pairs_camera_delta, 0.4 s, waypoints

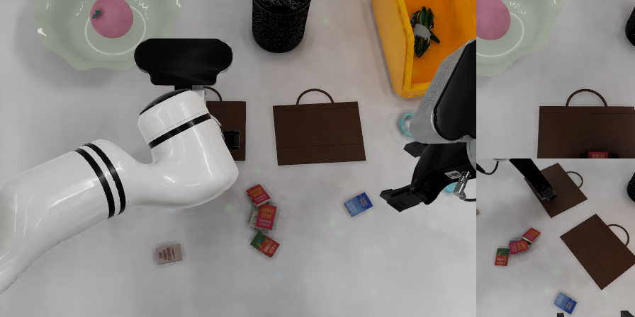R 193 16 719, -32 17 93, 50 -81 32, 62. L -43 -24 836, 0 -3 100, 100 1 0, 20. Camera 785, 0 -37 -93

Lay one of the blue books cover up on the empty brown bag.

R: position x=-12 y=+18 z=+13 rotation rx=-6.7 ry=+10.4 rz=+10.1 grip=-15 | L: grip=+15
